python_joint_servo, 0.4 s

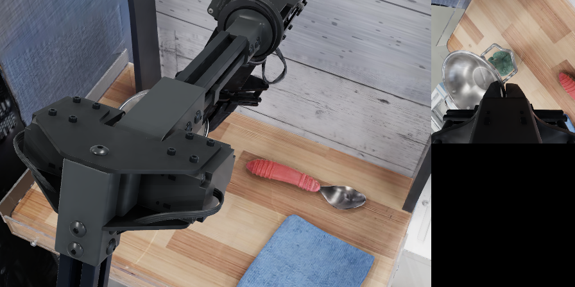R joints 4 30 -13 22 89 -46, 362 81 110, -31 32 -89, 64 -62 -45, 6. Camera 0 -115 626, 53 26 -81, 44 -90 0
arm.servo_j([0.069, 0.523, -0.220, 0.380, 1.554, -0.807])
arm.gripper.move(0.006)

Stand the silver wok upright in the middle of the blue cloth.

arm.servo_j([-0.048, 0.612, -0.266, 0.028, 1.678, -1.610])
arm.gripper.move(0.000)
